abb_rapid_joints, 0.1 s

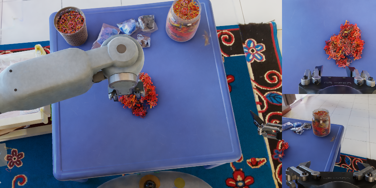R joints -110 77 72 135 18 -33 -39, 302 -334 191, 78 22 -58, 26 -97 -1, 104. L joints -15 -60 61 -104 -160 14 -84, 377 38 114, 0 0 -100, -1 -100 0, 53. Camera 117 26 994, 29 -3 -96, -11 -99 0
T_ROB_R: MoveAbsJ [-110.2,77.2,72.0,134.9,18.2,-32.5,-39.1], vmax, fine, tool0;
T_ROB_R: g_MoveTo 103.6;
T_ROB_L: MoveAbsJ [-15.3,-60.2,61.4,-104.2,-160.4,14.4,-83.9], vmax, fine, tool0;
T_ROB_L: g_MoveTo 53.3;

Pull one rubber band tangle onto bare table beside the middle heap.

T_ROB_L: MoveAbsJ [-15.4,-60.4,61.4,-103.7,-160.5,14.2,-83.9], vmax, fine, tool0;
T_ROB_L: g_MoveTo 52.0;
